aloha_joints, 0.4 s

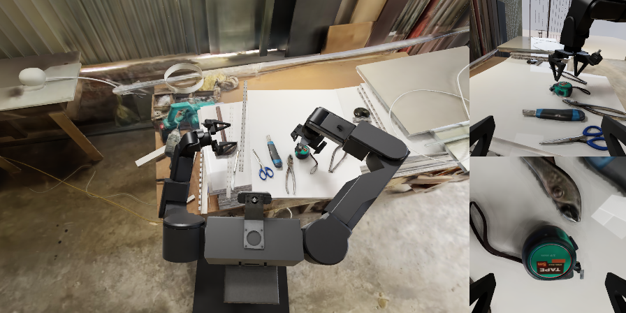R joints -99 41 100 -91 17 84 -23, 460 -257 323, 2 2 -100, 63 77 3, 99. L joints 31 -18 -8 94 74 -46 -58, 453 75 412, 26 -97 -1, -96 -26 7, 99. Camera -165 50 1281, 51 1 -86, 2 -100 0
[0.547, -0.313, -0.141, 1.638, 1.297, -0.803, -1.015, 0.99, -1.724, 0.724, 1.738, -1.593, 0.291, 1.464, -0.401, 0.99]

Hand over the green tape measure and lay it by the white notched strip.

[0.660, -0.306, -0.245, 1.488, 1.399, -0.942, -1.044, 0.99, -1.816, 0.676, 1.905, -1.553, 0.257, 1.391, -0.449, 0.99]
